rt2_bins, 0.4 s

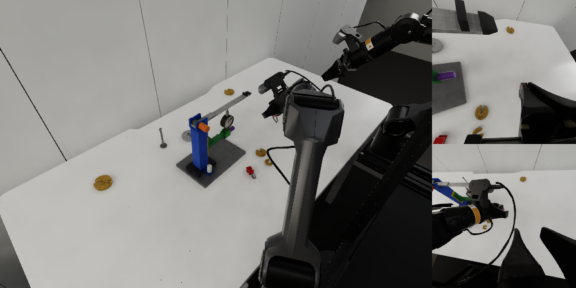R 227 -257 278, 63 14 -77, 11 -99 -9, 39. L 346 -167 134, 57 -36 -73, -25 -93 26, 8. Camera -30 517 686, 50 -52 -69, -72 -69 0

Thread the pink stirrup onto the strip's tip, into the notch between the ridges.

0 128 129 128 128 128 128 154 150 128 148 143 103 142 255
